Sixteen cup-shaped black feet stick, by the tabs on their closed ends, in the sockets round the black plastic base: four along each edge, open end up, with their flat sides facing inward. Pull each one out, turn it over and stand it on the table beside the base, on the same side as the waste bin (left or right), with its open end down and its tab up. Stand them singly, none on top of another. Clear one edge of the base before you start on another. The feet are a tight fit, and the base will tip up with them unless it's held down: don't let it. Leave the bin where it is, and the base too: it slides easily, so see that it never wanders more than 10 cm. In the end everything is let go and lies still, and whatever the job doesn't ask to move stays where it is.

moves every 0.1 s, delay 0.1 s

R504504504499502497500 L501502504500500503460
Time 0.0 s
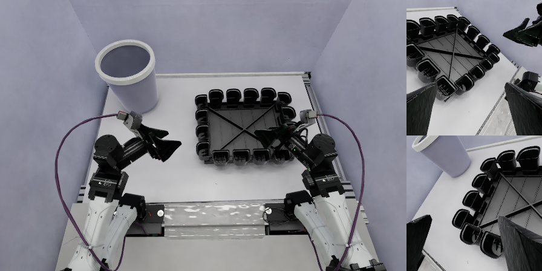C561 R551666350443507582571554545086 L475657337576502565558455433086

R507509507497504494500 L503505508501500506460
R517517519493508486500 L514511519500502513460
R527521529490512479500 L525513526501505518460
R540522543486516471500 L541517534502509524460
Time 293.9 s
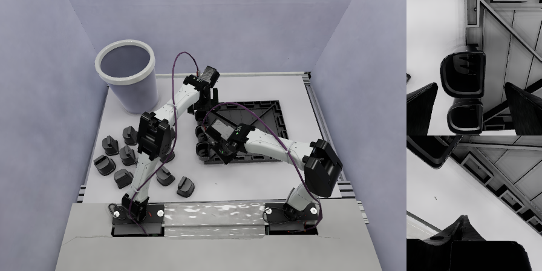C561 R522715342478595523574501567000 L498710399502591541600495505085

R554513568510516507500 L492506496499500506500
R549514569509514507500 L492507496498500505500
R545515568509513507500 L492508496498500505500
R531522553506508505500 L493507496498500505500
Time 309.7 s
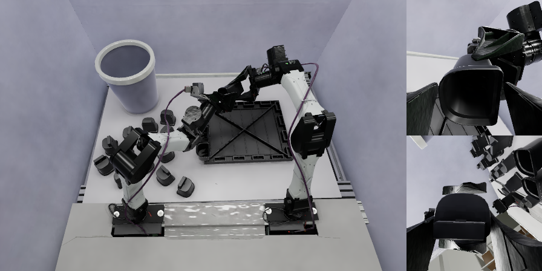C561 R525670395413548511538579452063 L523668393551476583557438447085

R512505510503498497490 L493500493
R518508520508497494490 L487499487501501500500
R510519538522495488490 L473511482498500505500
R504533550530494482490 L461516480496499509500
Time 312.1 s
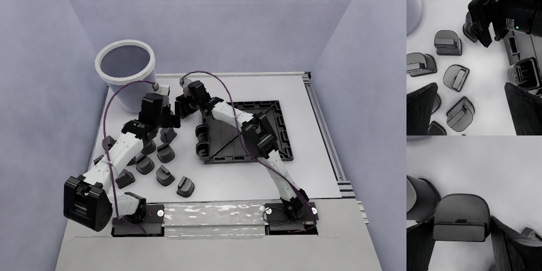C561 R473723416440557556573510568063 L463688378517557581599493485086

R506513514505503498490 L498488507504499501500
R506513514504503498490 L499493504
R506512512504503498490 L499498502
R506510509502503499490 L500498502
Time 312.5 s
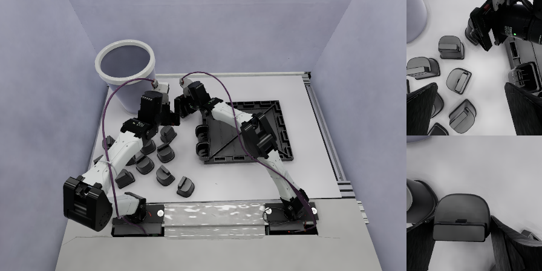C561 R473725417441556558573507568063 L462685379515555582599494486086

R505503507 L501498502
R503498505 L501498502
R502497503 L501498502
R500498501 L501498501
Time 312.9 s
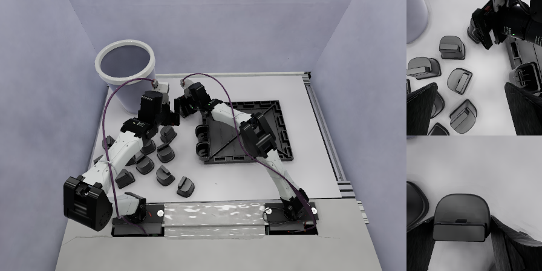C561 R475727419443555560575505566063 L462685379515555582599495486086

L501498501
R499499498 L501498501
R499499498
R499499498
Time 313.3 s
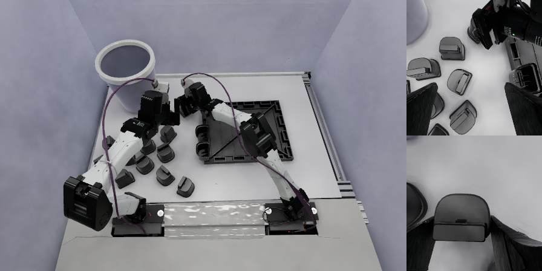C561 R475727420443555561575505566063 L462685379515554583599495486086

R499499498
R499499498
R499499498
R499499498
R499499498
R499499498
R499499498
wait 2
R499505499
R500510499
R500509499500499500519
R500508499500500500519
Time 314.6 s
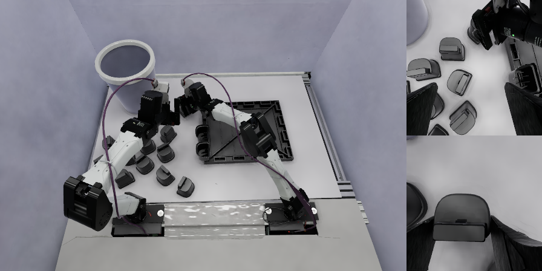C561 R475727420443555561575505566063 L462684380515554583599495486086

R500504499500500500518 L500503497497500500500
R501500498 L499506495494500501500
R505489493499500499500 L499511492485498501500
R509477489498500498500 L498519488476496502500
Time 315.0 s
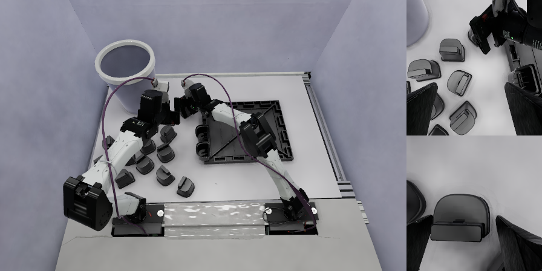C561 R476729419443557560575505566080 L462683380515554583599495486086

R523462483495501496500 L507527486466494503500
R536448478493503495500 L515535482459492503500
R558452477489506492500 L532544478455491504500
R577466480485510490500 L544550473453491505500
